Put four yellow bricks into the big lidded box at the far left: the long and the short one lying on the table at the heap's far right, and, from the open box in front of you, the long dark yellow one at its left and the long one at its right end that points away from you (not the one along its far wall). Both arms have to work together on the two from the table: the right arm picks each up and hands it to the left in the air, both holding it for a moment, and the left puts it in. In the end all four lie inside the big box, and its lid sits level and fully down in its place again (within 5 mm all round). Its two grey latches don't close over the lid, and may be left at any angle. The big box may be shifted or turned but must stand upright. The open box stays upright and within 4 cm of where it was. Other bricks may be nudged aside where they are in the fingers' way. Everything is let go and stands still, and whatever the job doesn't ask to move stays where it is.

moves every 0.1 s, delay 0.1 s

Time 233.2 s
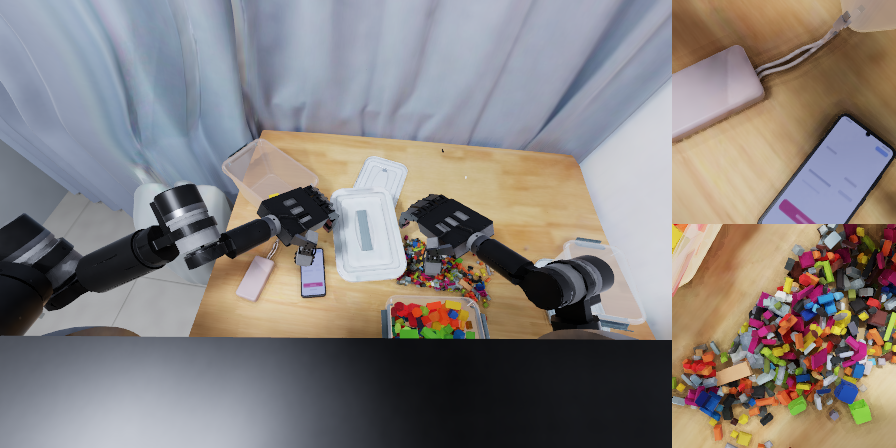C560 R563676329430571496544548576117e617652230 L478672334563572470515451414114e372628296 E500560

R504475503 L504474503
R502480502 L503480503
R501489501 L502490502e500489510
R500497501 L501498500e498493506
hold
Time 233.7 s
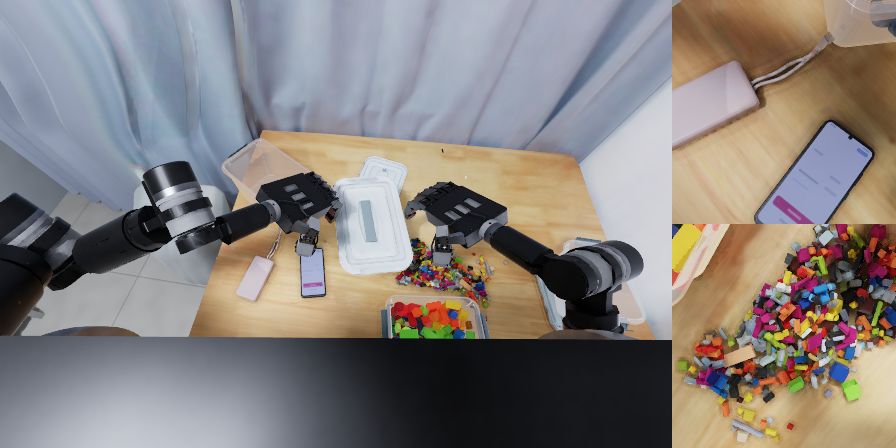C560 R564666330430571496544548576117e616652237 L480662335563572470515451414114e374622303 E500560

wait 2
B500501505
B500502511
B500502516
B500503518
B500503521
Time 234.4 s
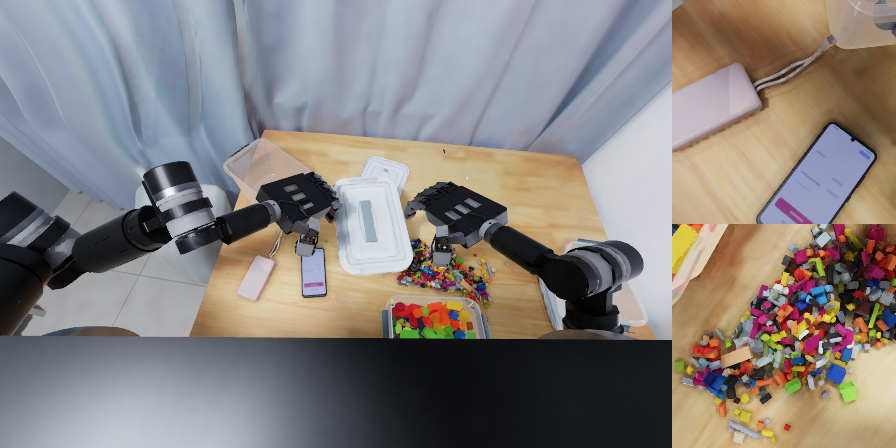C560 R564666330430571496543548577117e616652237 L479662335563572470515451414114e374621303 E500560

B500504522
B500504523
B500504523
B500504524
B500504524
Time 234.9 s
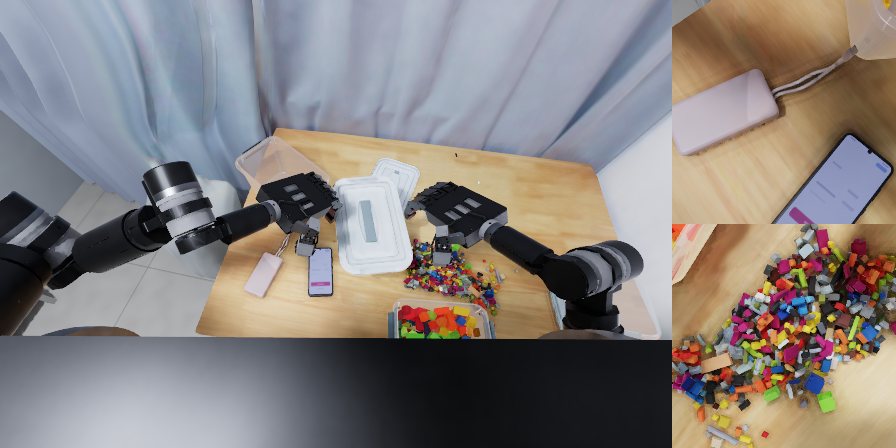C560 R564666330430571496543548577117e616652237 L479662335563572470515451414114e374621303 E500560

B499504524
B499504524
B499504524
B499505524
B499505524
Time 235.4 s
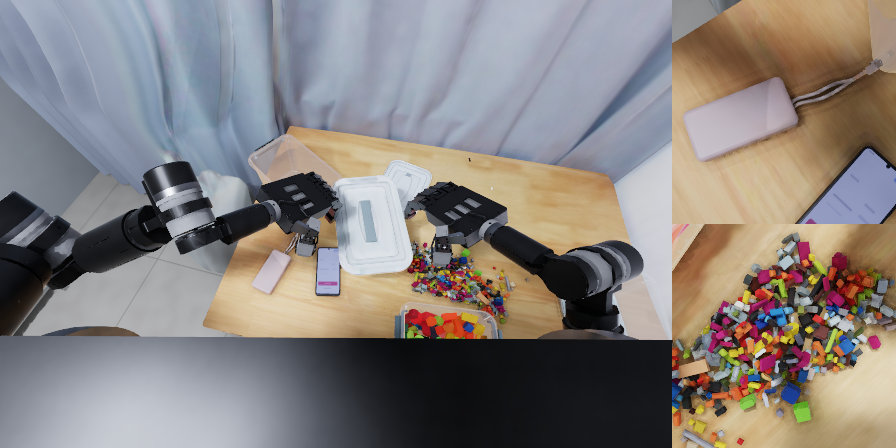C561 R564669330430571496544548576117e617655237 L480666335563572470515451414114e374625303 E500560

B499505524
B499504524
B498504524
B500508522
B501512519
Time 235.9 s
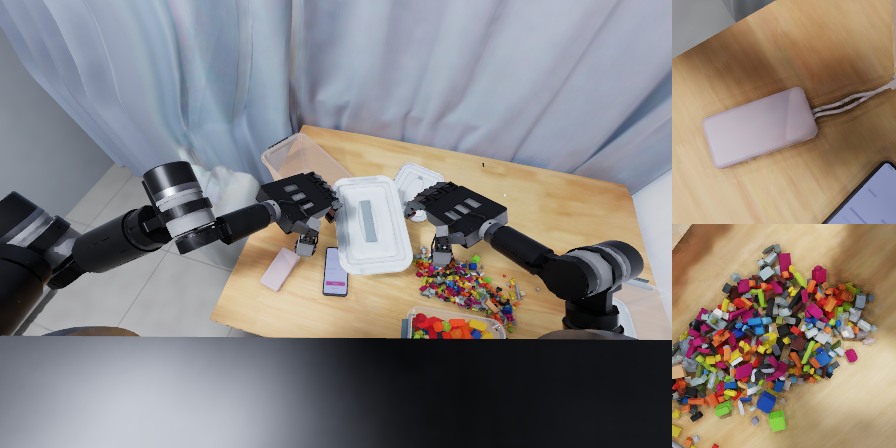C559 R567661333430571496543548577117e620647240 L483657338563572470515451414114e377617306 E500560

B502516517
B503519515
B504520514
B504520514
B504520514
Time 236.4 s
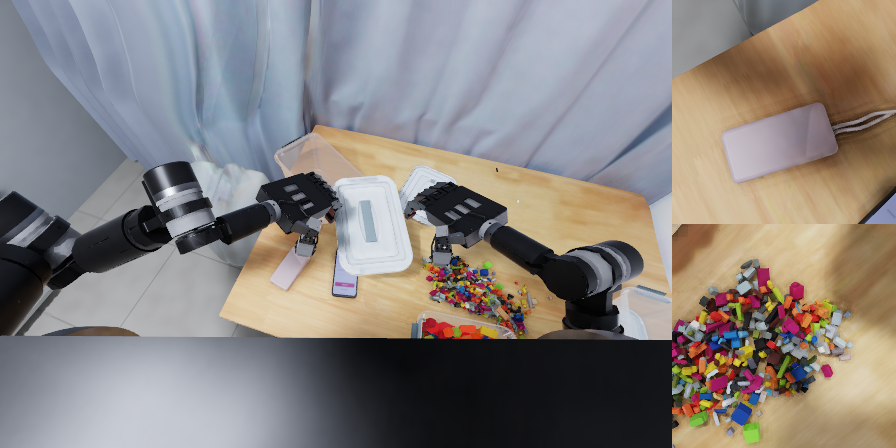C560 R563665332430571495543548577117e616651240 L478661337563572470515451414114e373621304 E500560

B504520514
B504520513
B504520513
B504520513
B504520513
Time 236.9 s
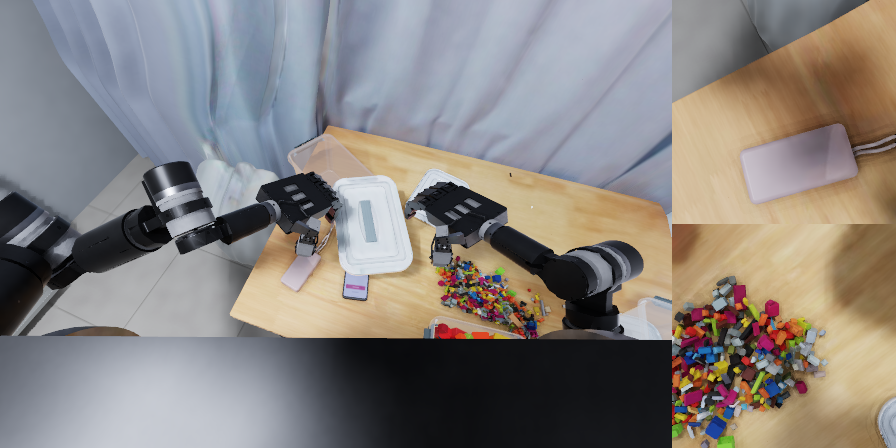C559 R563666336430571496543548577117e615651243 L478662341563572470515451414114e373621309 E500560

B504520513
B504520513
B504520513
B504521513
B504521513
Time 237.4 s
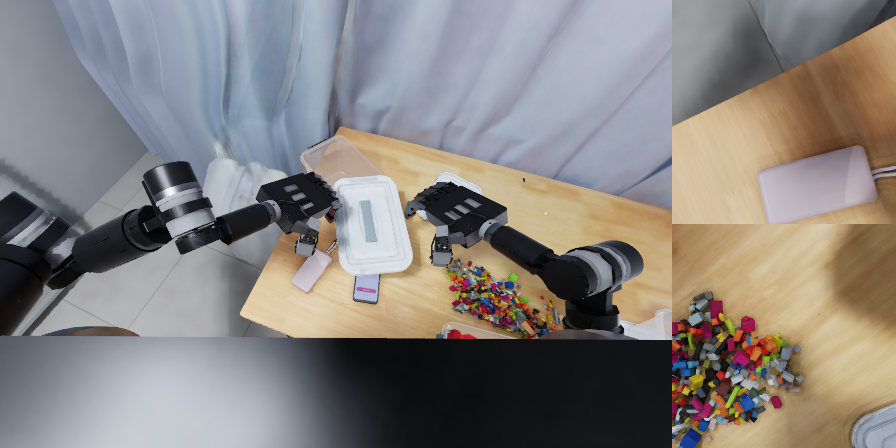C560 R563666330430571496543548577117e616651237 L478662335563572470515451414114e373621302 E500560

B504521513
B504520513
B502516510
B501511507
B500507505
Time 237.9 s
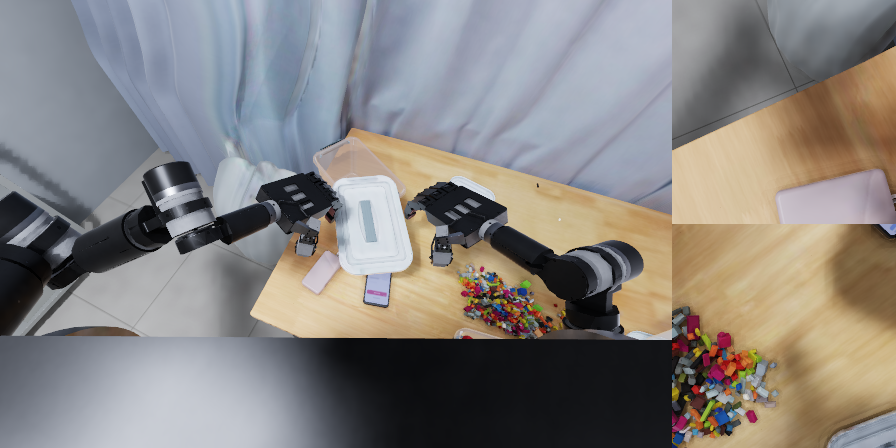C560 R564671330430571496544548576117e616657237 L479668335563572470515451414114e374627303 E500560

hold
hold
hold
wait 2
R501499513500499501500 L502499506500498499500
R502499526499496501500 L504498512500495499500
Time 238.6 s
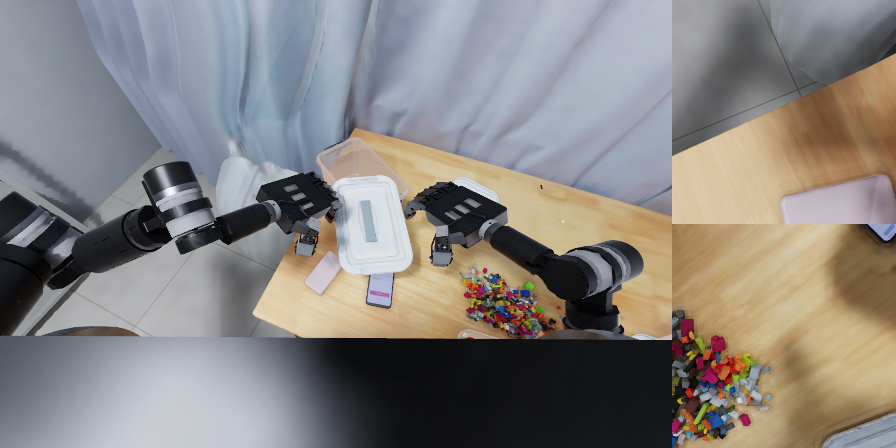C560 R568668330430571496543548576117e621653238 L483664335563572470515451414114e379624303 E500560

R504498538499493500500 L506498517499493500500
R506497546499492500500 L508498521499492500500
R506496549499492500500 L508497522499492500500
R506496550499492500500 L508497522499492500500
R505497548499493501500 L509497522499491500500
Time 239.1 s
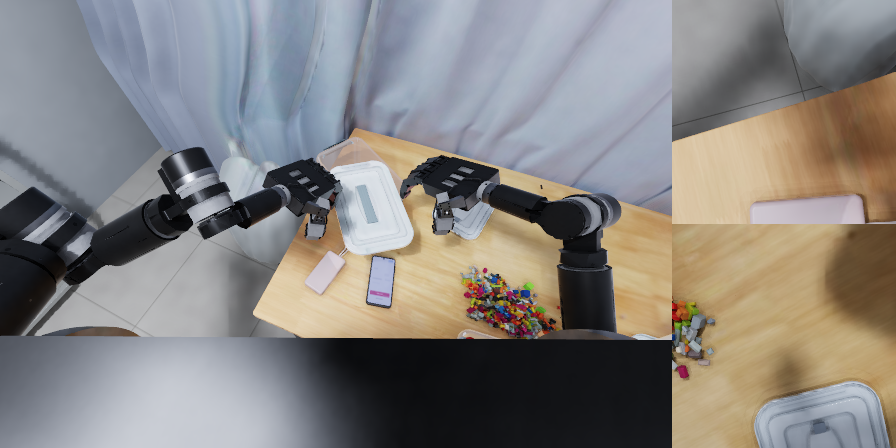C560 R571667353431571484532549581117e625649260 L487664346567571478527450418114e387623305 E500560

R504497547499493501500e510480543 L509498521499491500500
R504498544500492500500e507479540 L509499520500492500500
R504499542500492500500 L509500519500493500500
R502500541499493501500 L510500518500493500500
R502499541500493501500 L510500518500493500500e523502496
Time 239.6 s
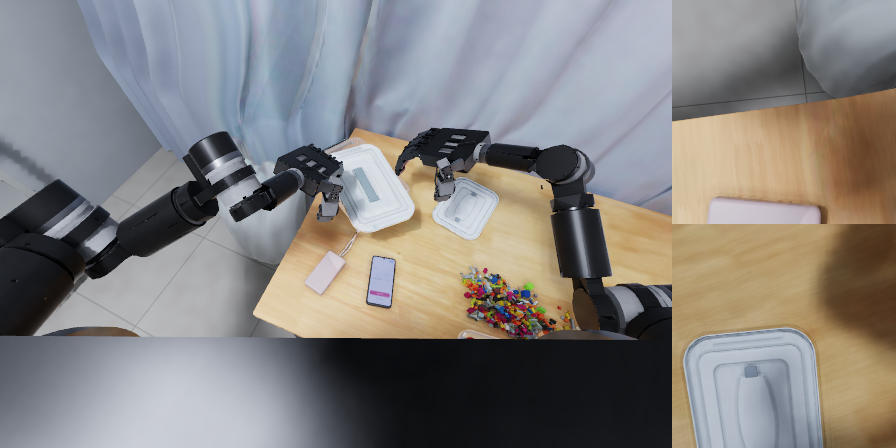C560 R574667377434570473519550584117e627638283 L492663357569571489540449424114e398620306 E500560

R501499540500493500500 L509500518500493500500e523502494
R501500539499494500500 L510501517499492499500
R500501536500494501500 L508503516500493500500
R499502532500494501500 L506504514500494500500
R496506522499496501500 L503507510500496500500
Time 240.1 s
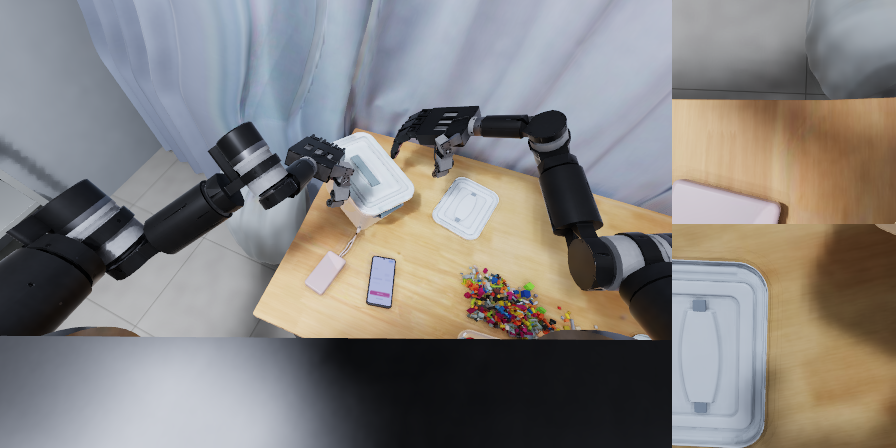C560 R575669399439571465507550587117e622623301 L496664367570571499550449430114e409620305 E500559

R495508515499498501500 L500511507500497500500e508508491
R496509510 L499511504e506510490
R495507506500499500500 L499510501
R497504502 L499505501
hold
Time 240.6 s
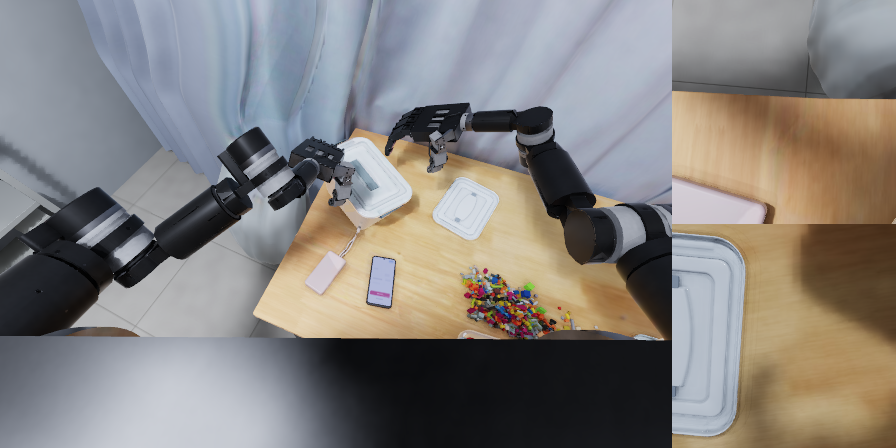C560 R573673405440570462503550587117e618614308 L496669370571571501553449432114e412622302 E500559

hold
hold
R503500497501501501500 L498501497502500500500
R505501494502501501500 L497503494503501501500
R508504491504502500500 L496506491503502502500
R509504489504502500500 L496506490504502501500
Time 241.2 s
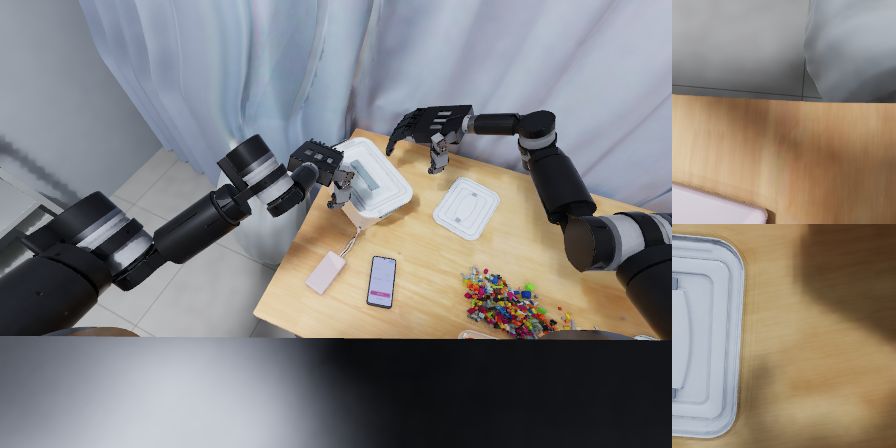C560 R574673404439571465504548588117e619618305 L496670368570571503553451430114e411624301 E500559

R509506488504502501500 L496507489504503501500e494517485
R509504489505503501500 L495507489504503501500e495518483
R508504489503502500500 L497506490503502501500
R507504491503501501500 L497505492503502501500
R504502496 L498503496
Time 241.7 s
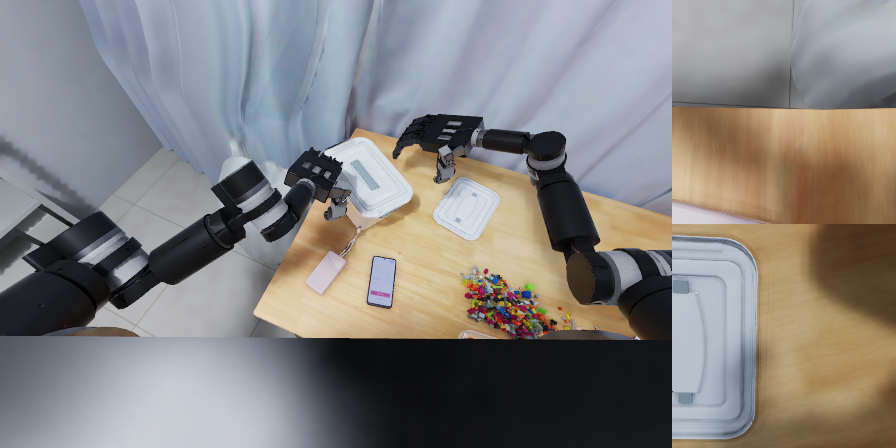C560 R579675398436572473507541591117e624629294 L494673363569573505550458424114e407631295 E500559

R501501498 Le501504495
Le503502496
hold
hold
R500502500e500500501 Le501501500
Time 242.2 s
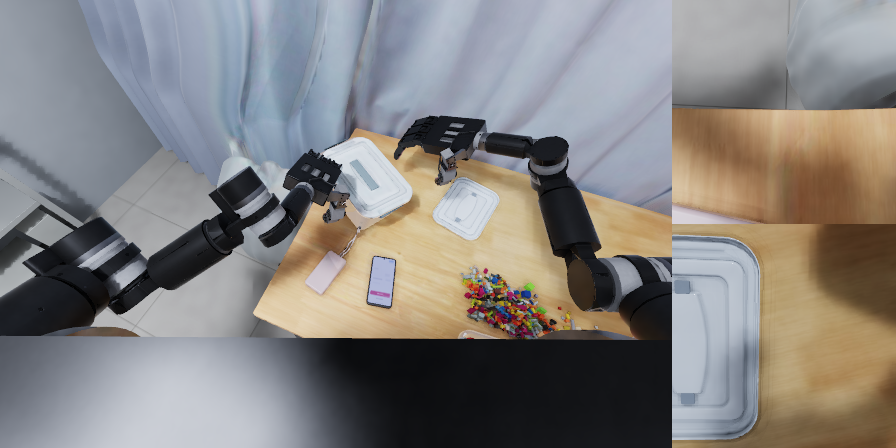C560 R579675397436572474507540591117e625631292 L493674363569573505550459424114e407632293 E500559

R500502500e500501501 L500501500e501502500
R500502500e500502501 L500503500e501502500
R500502500e500503501 L500503500e501503501
R500503500e500504501 L500502500e501503501
R500503500e500505501 L500502500e501504502
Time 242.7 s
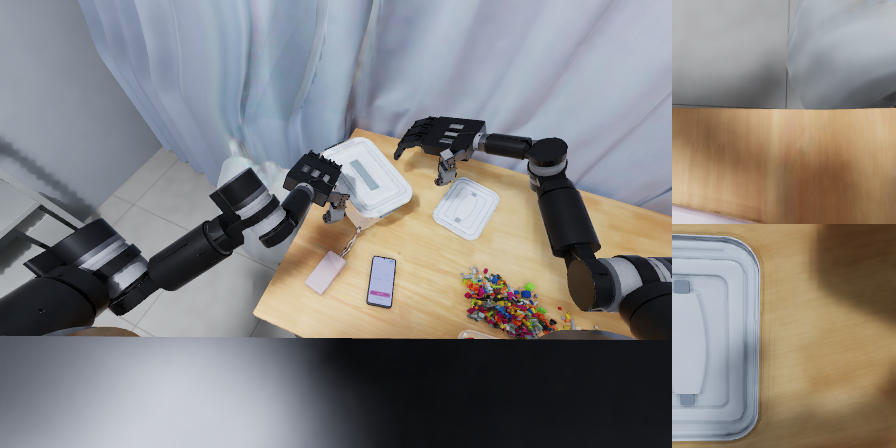C560 R580676397436572474507540591117e625631292 L493675363569573505550459424114e407633293 E500559

R500502500e500506501 L500502500e501505502
R500503500e500504501 L500503500e501504501
R500502500e500503501 L500503500e501503501
R500503500e500504501 L500503500e501504501
R500503500e500505501 L500502500e501504502
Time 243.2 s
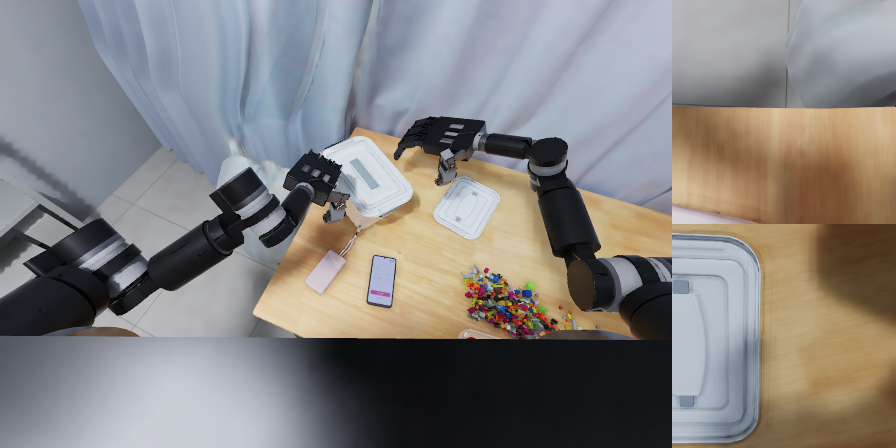C560 R580676397436572474507540591117e625631292 L493675363569573505550459424114e407633293 E500560

R500503500e500506501 L500503500e501505502
R500503500e500504501 L500503500e501504501
R500502500e500503501 L500502500e501503501
R500503500e500504501 L500503500e501503501
R500503500e500505501 L500503500e501504501
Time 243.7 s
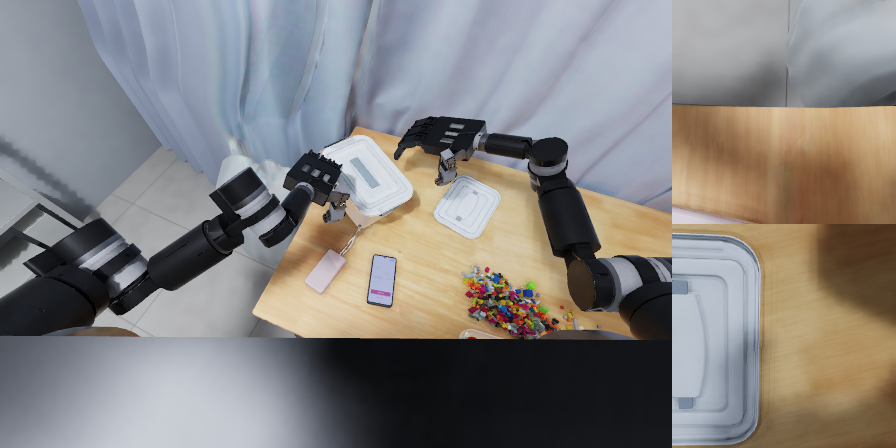C561 R576675394436572474508540591117e620630289 L489674360569573505549459423114e402632291 E500560

Re500504501 Le501504502
Re500502501 Le501502501
Re500500501 Le501500500
Re500500501 Le501500500
Re500500501 Le501500500
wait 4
R497501498500501499500 L501502501
R495502495 L503503502
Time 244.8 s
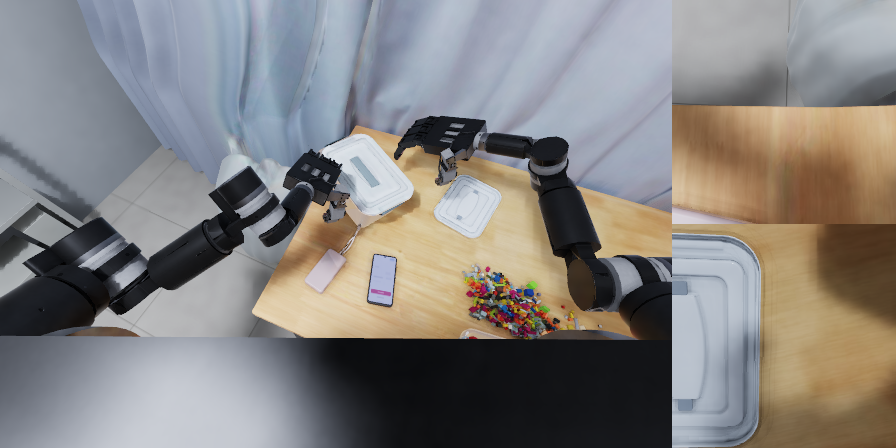C561 R576675394436572474508540591117e620630288 L489673360569573505549459423114e403632291 E500560

R495503495 L504502502
R495502496 L505500502
R495501497 L505500503
R496501498 L504500503
R498500499 L502500501
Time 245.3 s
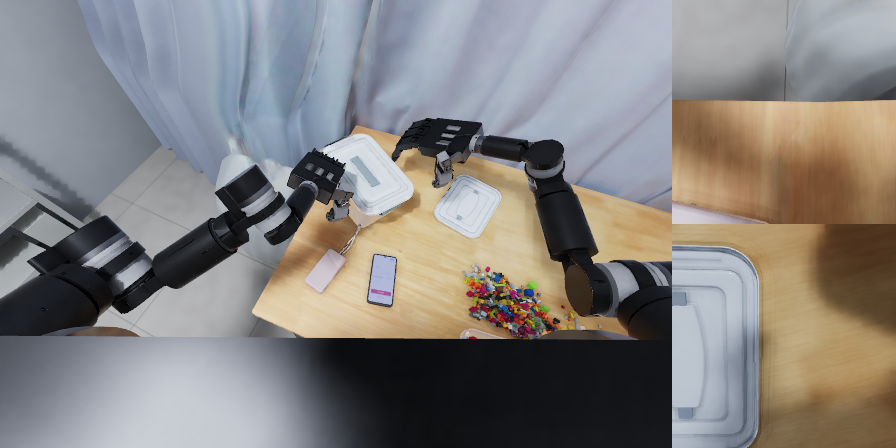C561 R573675392436573475509540591117e620632287 L491674361568573505549459423114e405631291 E500560

Le503503496
Le502503496
hold
hold
hold
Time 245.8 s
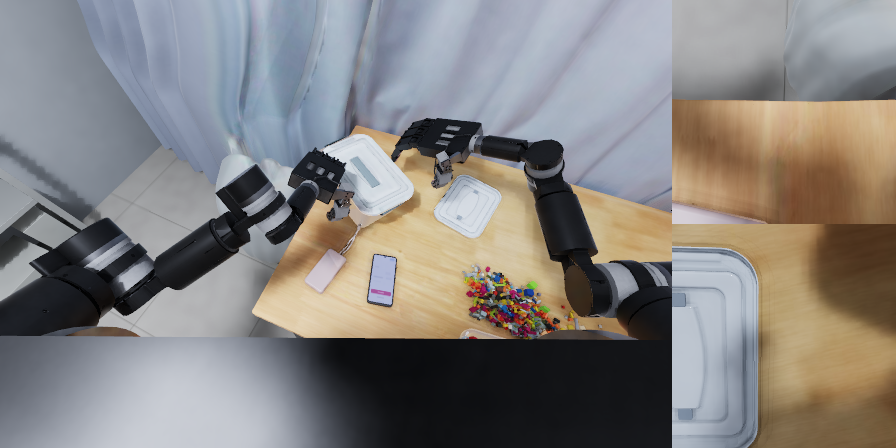C561 R573675392436573475509540591117e619632287 L492673361568573505549459423114e406631290 E500560

R501502500 L500502500
R502504501 L499503499
R501504501 L500504499
R499504500 L502504501
R497502498 L503502502
R495501497 L504501502
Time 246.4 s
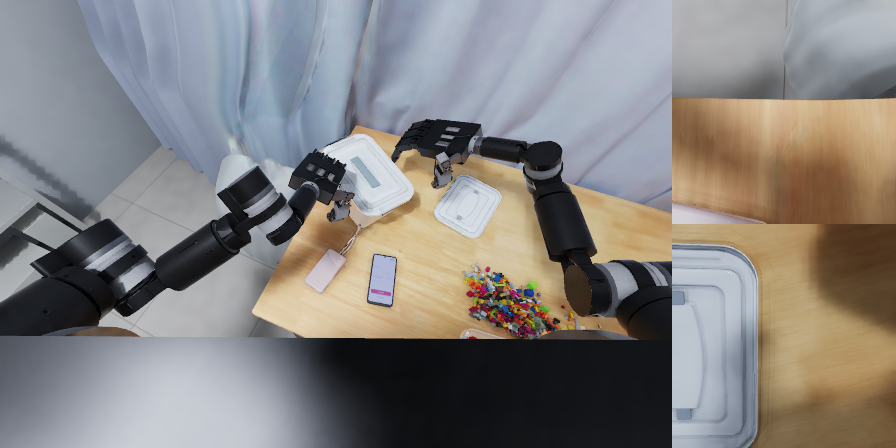C561 R573676392436573475509539591117e619632287 L492675361568573505549459423114e406632290 E500560

R497501498 L503501501
R499501499
hold
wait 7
R499500499498499500500 L501498501
R498498499 L501496501
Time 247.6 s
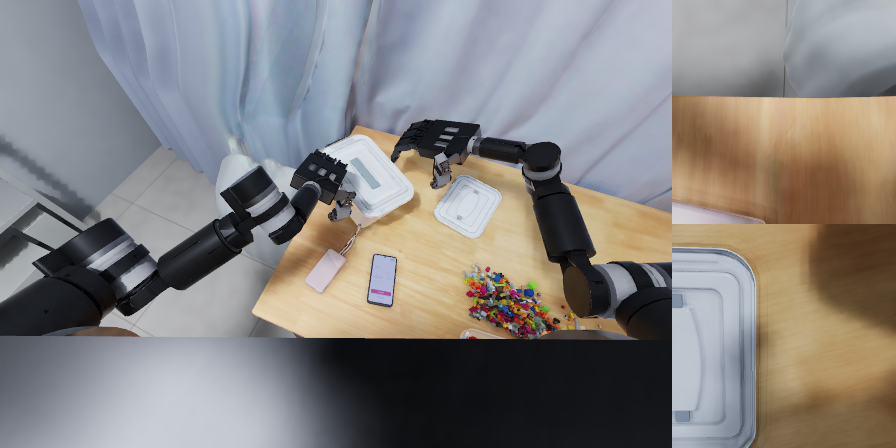C561 R573676392436573475509540591117e619632286 L493675362568573505549459423113e407631290 E500560

R498496499 L502495501499500499500
R498496499498500499500 L502495501
R498495499 L501495502499500499500
R498494500 L501494502498500499500
R498494501498499500500 L500494502
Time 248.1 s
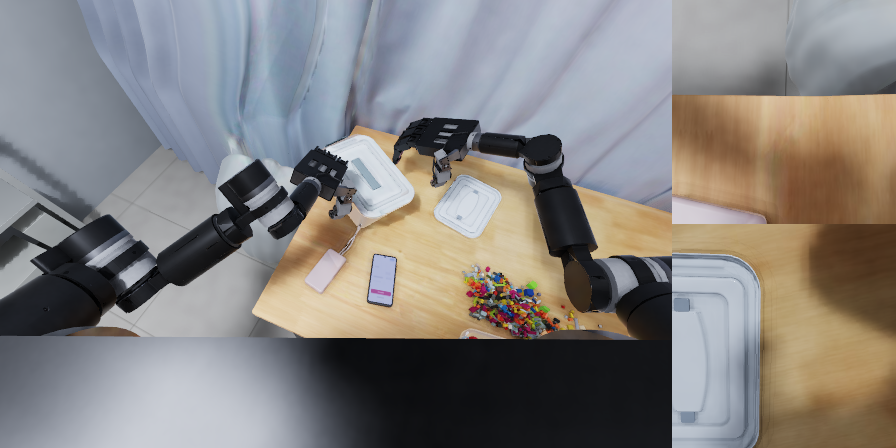C561 R572674391437573472509542590117e619631289 L493673362569572503549457424113e407630292 E500560

R499494501 L500494502499500498500
R498494501499500499500 L501494502
R498494501 L500495502498500499500
R497495503499500499500 L500496502e497493509
R497498503 L500497503e497493508
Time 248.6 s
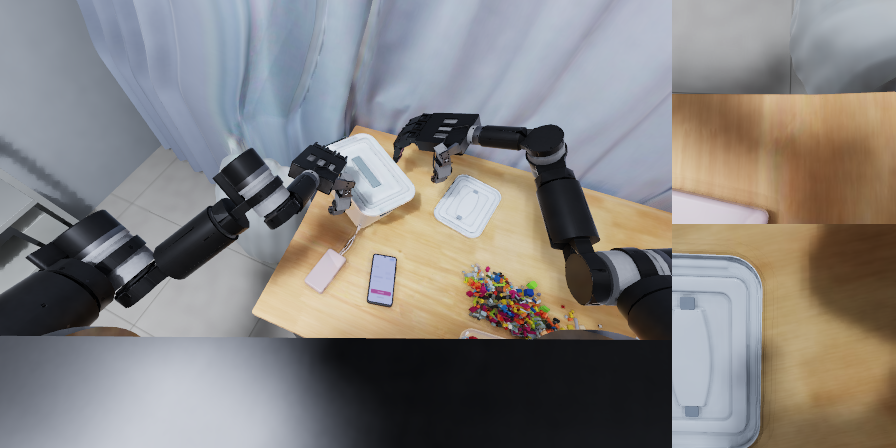C561 R571671392438573470509544589117e619628291 L493670363570571501548454426113e407628293 E500560

R497499504499499500500 L498498504
R496500505 L499499504500499500500
R496499506500499501500 L499500504500498500500
R496500506 L499500503
R496500505500499500500 L499500503
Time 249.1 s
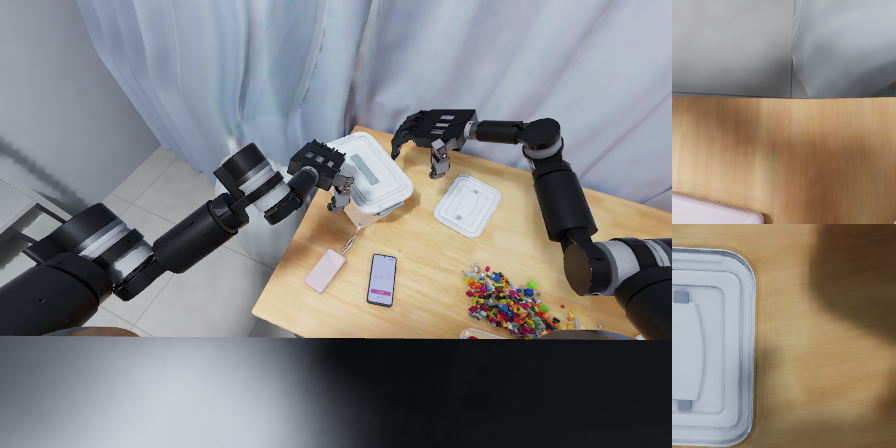C561 R570670395439573469508545589117e617625295 L492669365570571502549454426113e406626296 E500560

R496500505 L499500503500499499500
R496500505499499500500 L499499503
R497500504e492494506 L500499503500499500500
R498499502
R497499500
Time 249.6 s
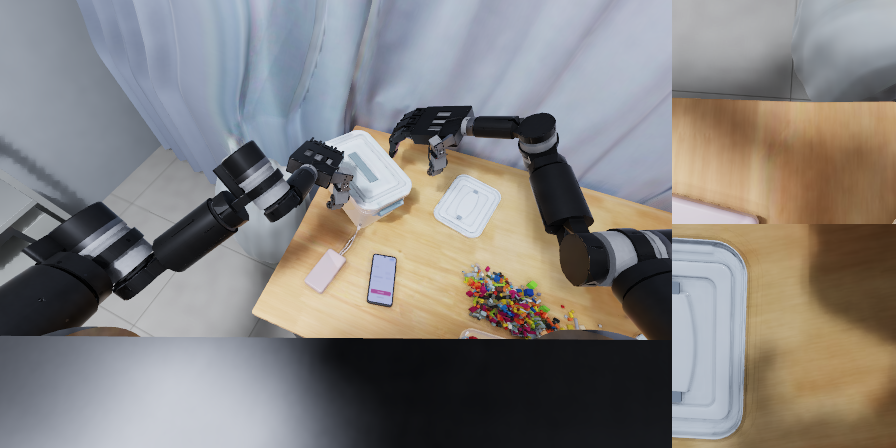C561 R569670398440573468507545589117e615622298 L492669367570571503550453427113e406626296 E500560

hold
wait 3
R499500499500499501500 L499500499
R498500500 L499500499500499499500
R498500500 L499500499
R498500500500499500500 L499501498
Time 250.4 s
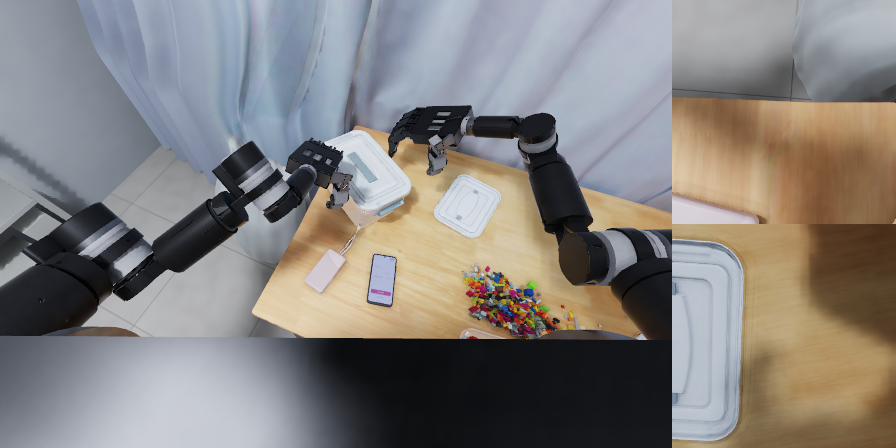C561 R569670398440573467506545589117e614621298 L491669366571571504551453428113e406626296 E500560

R500500500 L500500500
L500500500
R500500500 L499500499
R501501501 L499500499
R501501501 L498500499
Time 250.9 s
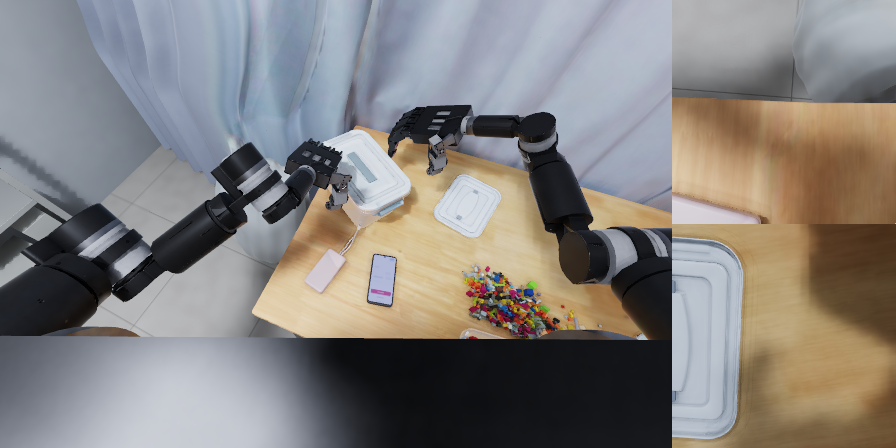C561 R569670398440573467505545589117e614621298 L491669366571571504551453428114e406627295 E500560

R501500501 L498500499
R502500501 L498501499
hold
hold
hold
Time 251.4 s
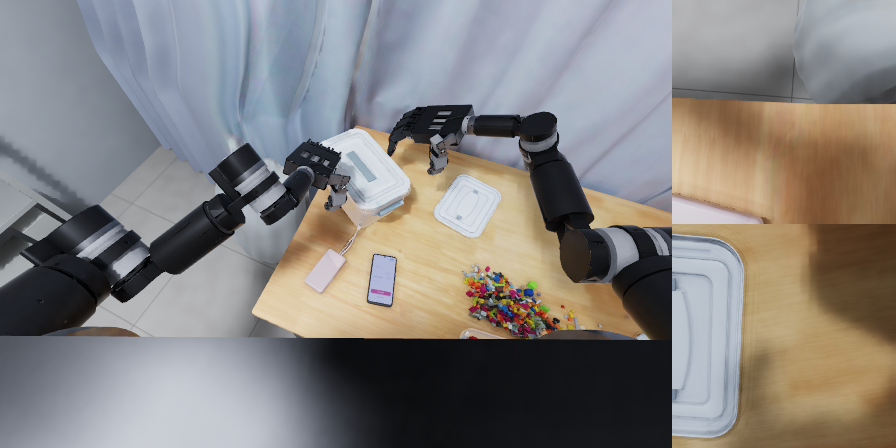C561 R569670399440573467505545589117e614620299 L490669365571570504550453428114e405627295 E500560

hold
R499499499 L501500499
R498498499500500499500 L501501498
R497498498 L501501498499499499500
R497498498500500498500 L501501498
R498499498 L501501498499500499500
R497498498500500498500 L501501498499500498500
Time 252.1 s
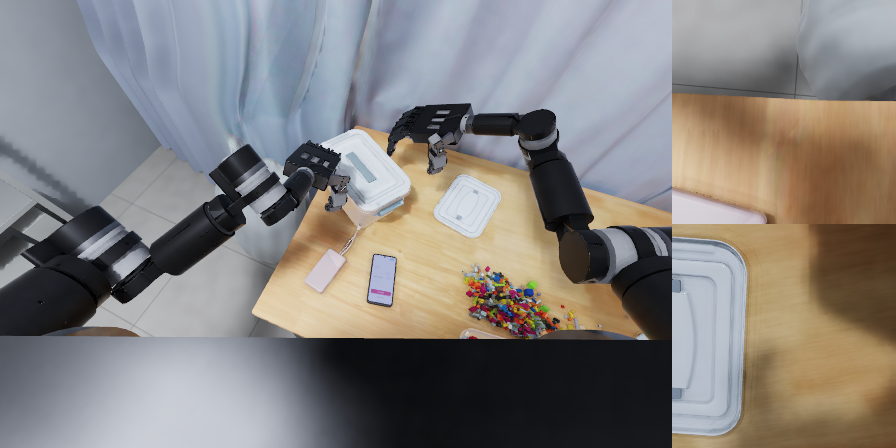C561 R568669398441574467507545589117e614621298 L490669364572570503551452429114e405627295 E500560

R498499498
hold
R499503500 L500502500
R499505500 L500504500
R500504499 L500504500
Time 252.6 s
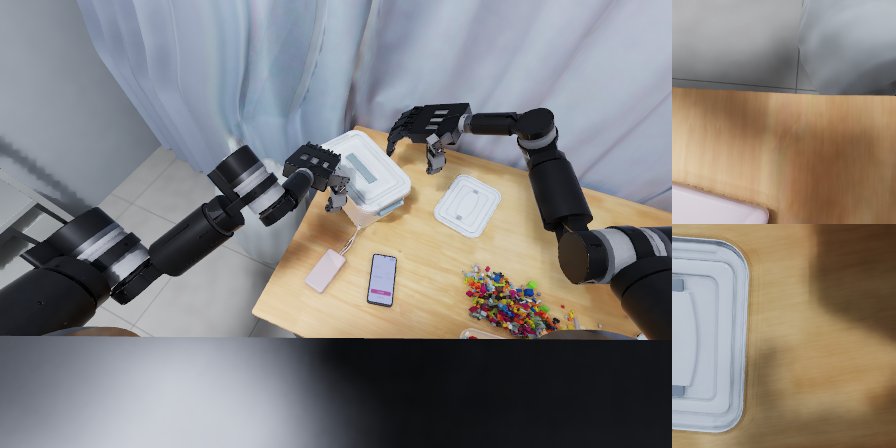C561 R568669398442575467507545589117e614621298 L491670364573569503550450429114e404628294 E500560

R500504499 L500504500
R499505500e493500500 L500504500
R499505500e493499500 L500505500
R498504499 L500505500
R500504499 L500504500
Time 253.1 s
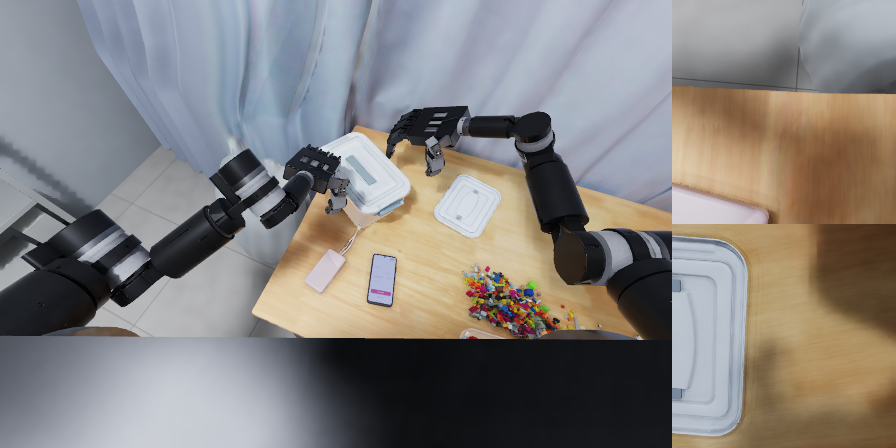C561 R568671398443575467507545589117e612621298 L491672364573569503550450429114e404629294 E500560

R500502500
R499501500
hold
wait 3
R500501499499499501500 L501498501
L501497501500499501500
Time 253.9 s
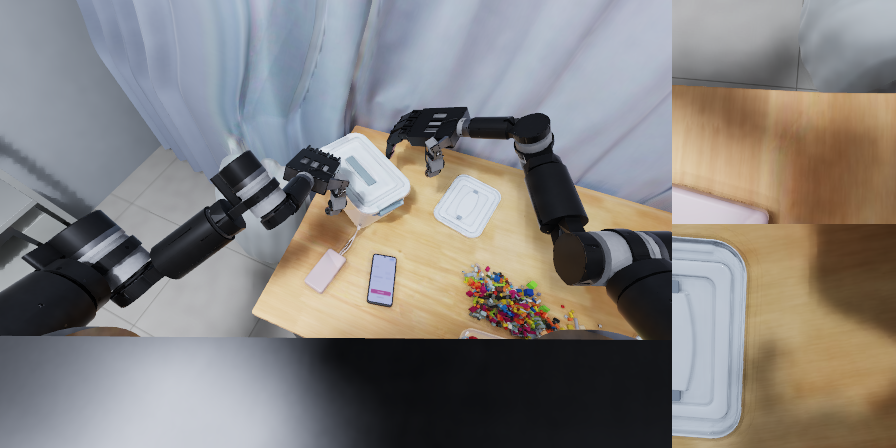C561 R568672398442575467507545589117e612621298 L491673364572569503550450429113e404629294 E500560

R500500499 L500496501
R500500498499500501500 L501496501
R501500499 L501498502
L501499503500501500500
R500500500500501500500 L500499503
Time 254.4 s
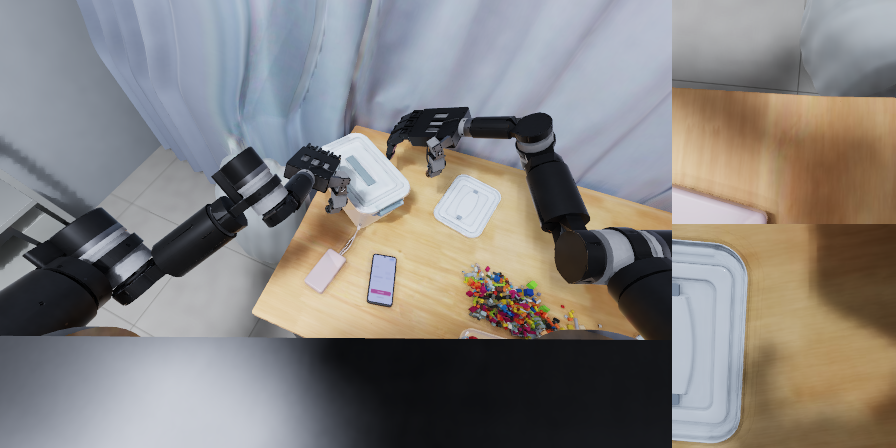C561 R568672398441573466506546588117e612621298 L491672365572570503551451429113e405628294 E500560

R501501499 L500500503
R501503499 L500501502500501500500
R500504500 L500502501
R499504500 L500504501
R499503499 L501504500
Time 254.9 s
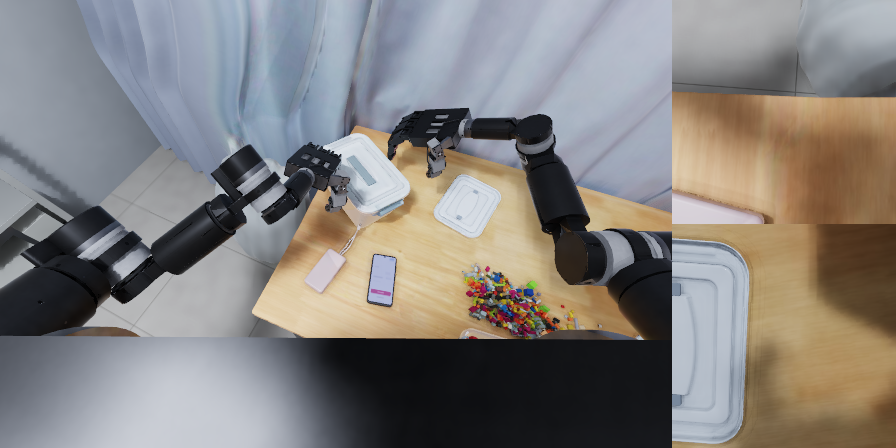C561 R569672398441574466507546588117e613621298 L491672366572570502550451429113e405627295 E500560

L501502500
hold
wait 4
R499500501 L500499499
R499499502499501500500
R500499502 L501499499
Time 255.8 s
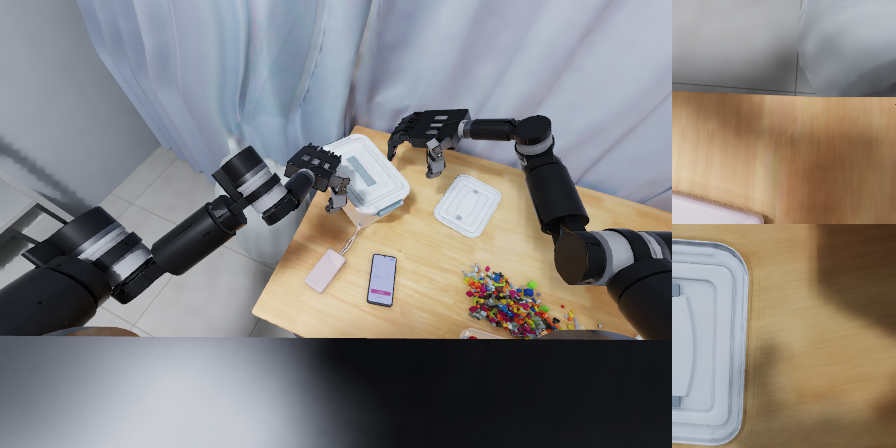C561 R569673398441573466507547588117e612621298 L491673366572570502550451429114e405628295 E500560

R500499502 L502499498
R500501501 L502501499
R500502500 L501502500500499500500
hold
hold
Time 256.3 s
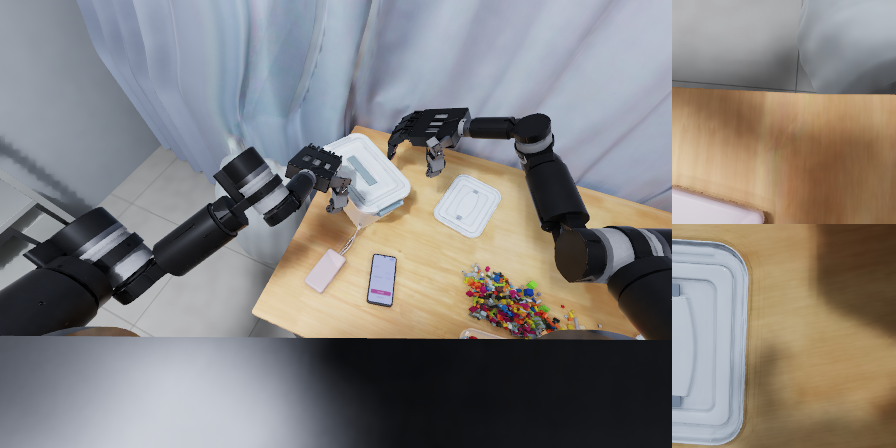C561 R569673398441573466507547588117e612620299 L491673365572570503550451429114e405628294 E500560

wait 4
R499501500500499500500 L499501499
L498501499
R499500500501499500500 L497501499
L497500498
L497500498
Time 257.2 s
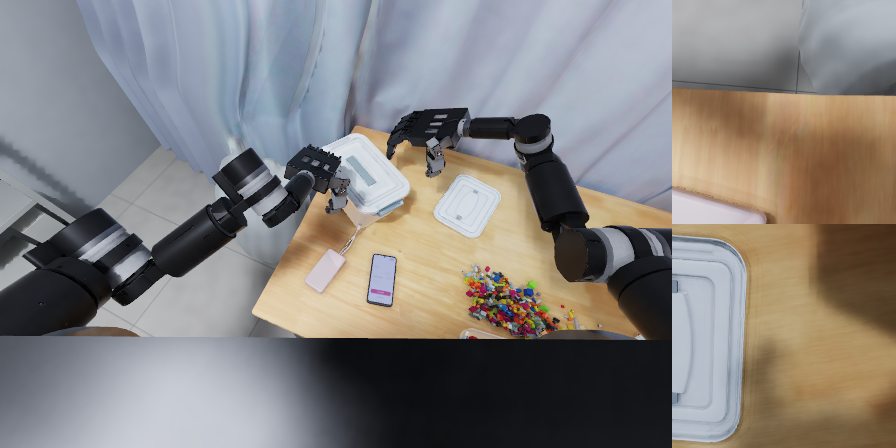C561 R569673398442574466506546589117e612620299 L490673365572570503551451429114e405628294 E500560

L496501498
R501501500 L495501497
R501501501 L495500497
R504500503 L497500498
R506500504
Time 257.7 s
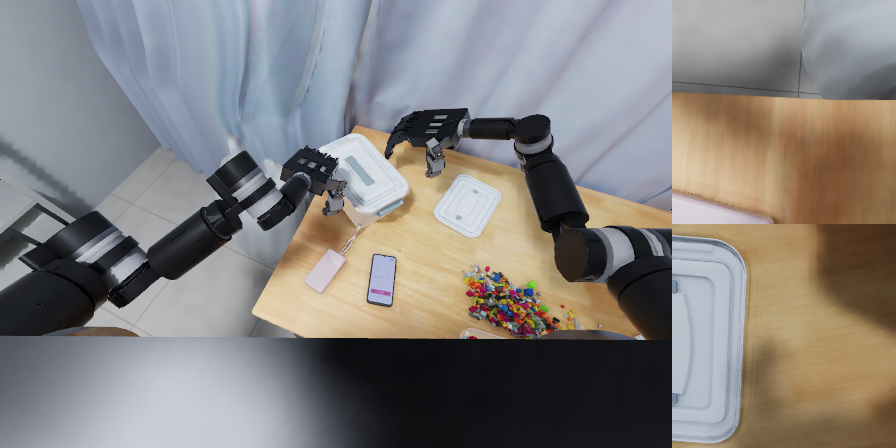C561 R569673399441573466506546589117e612620299 L488673363572569503550451429114e403629293 E500560

R506500504 L499501500
R506500504 L499501500
R504500503
hold
hold
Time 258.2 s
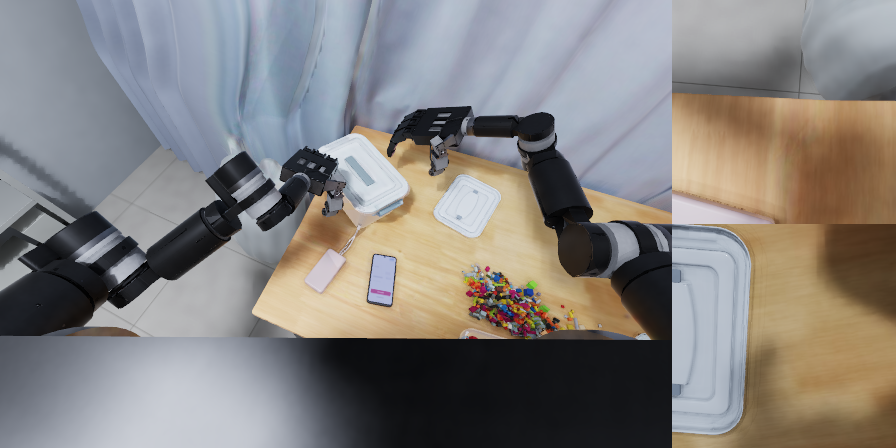C561 R571673400441573466506546589117e613618300 L488673363572569503550451429114e402629293 E500560

hold
R498500498 L500500500499500499500
R495500496 L501499501
R495501496 L502499502
R496501497 L503500502
R496501498 L503500502
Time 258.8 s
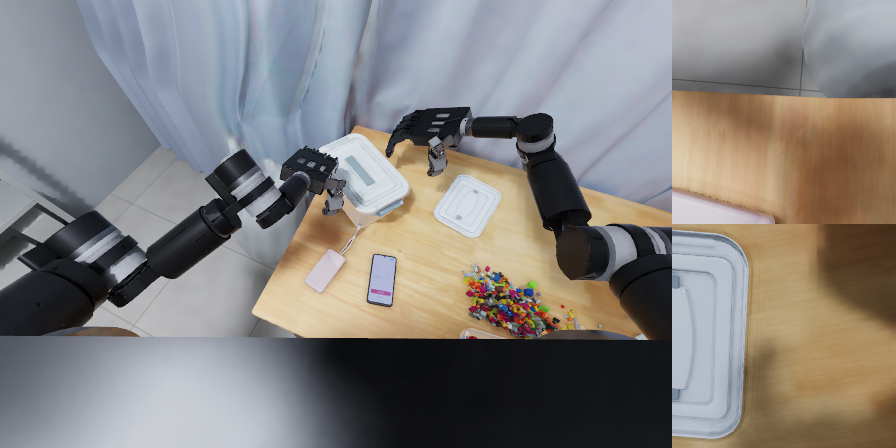C561 R570673399441573466506546589117e613620299 L489673363572569502550450430114e403629294 E500560

R497501498 L503500502
R498500497 L503500501
R498500497 L503500500
R500501497 L503500499
R501501497 L502500498
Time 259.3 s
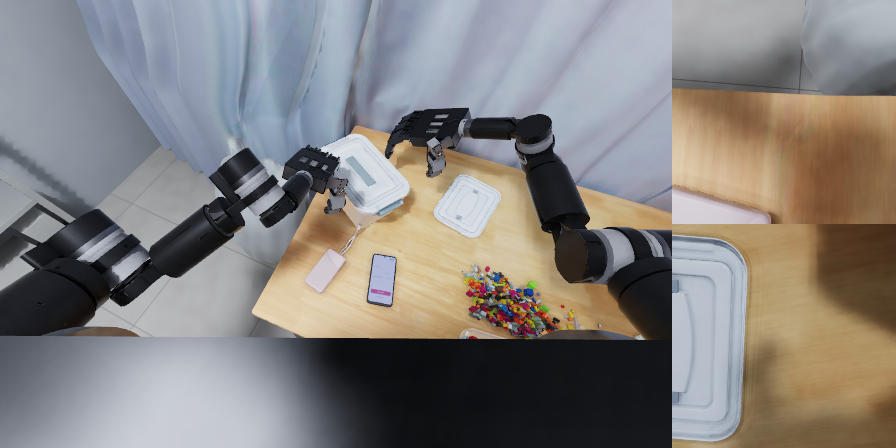C561 R569673398441574466506546589117e612621298 L490673364572569502550450429114e404629294 E500560

R500501498 L501500498
hold
hold
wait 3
R501501500 L501501501
R502501500 L502501501501501501500
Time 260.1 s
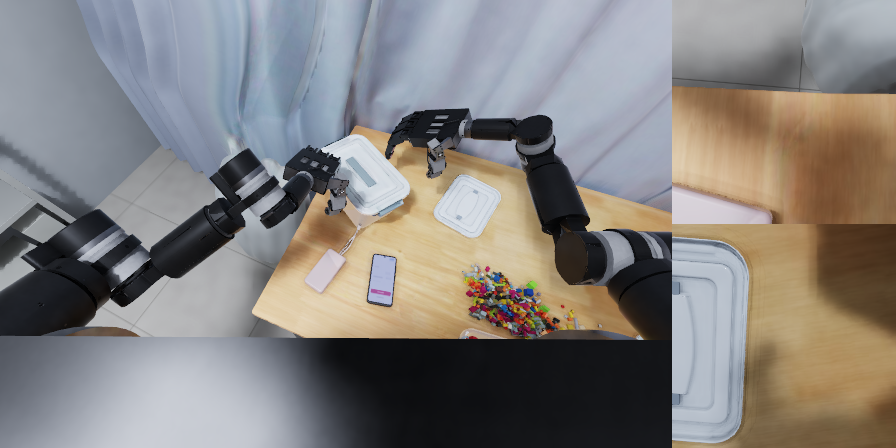C561 R569673398441574466506546589117e613621298 L490673364572569502550450429114e404629294 E500560

R503501500 L500500500
R503501501 L498500499
R503501502 L497500498
R504500503 L497500498
R505500504 L495501497
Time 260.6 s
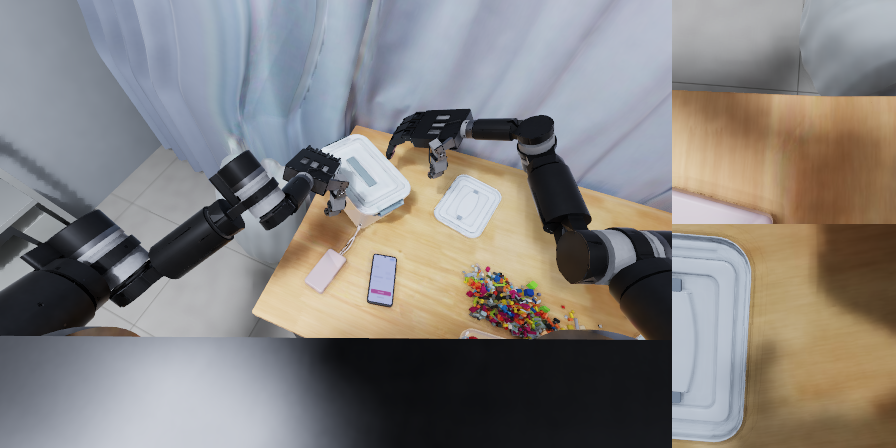C561 R570673398441573466506546589117e613621298 L490673363572570502550451429114e404629294 E500560

R507500504 L493501495
R504500502 L496500497
hold
hold
hold
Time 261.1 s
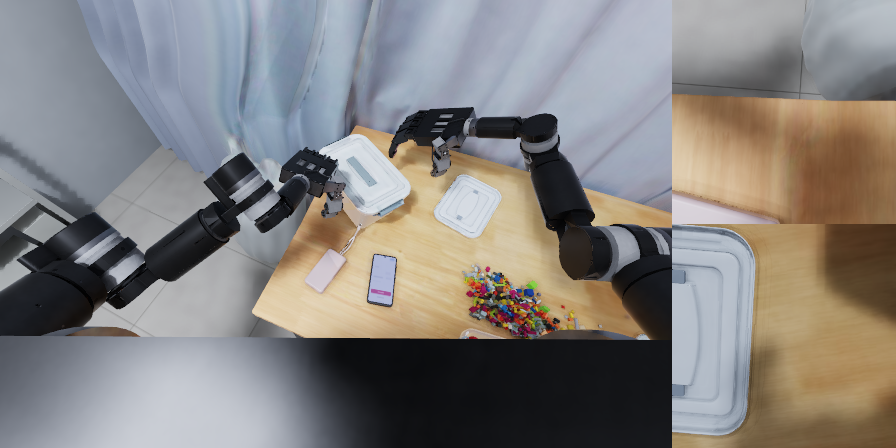C561 R572673399441573466506546589117e614619300 L488673362572570502550451429114e401630293 E500560

R504497503499501500500 L496497498
R507493505 L492494496
R508483506 L490484495
R509475507 L490475494500499499500
R509468507 L492469495
R508464506 L493465496e493484518
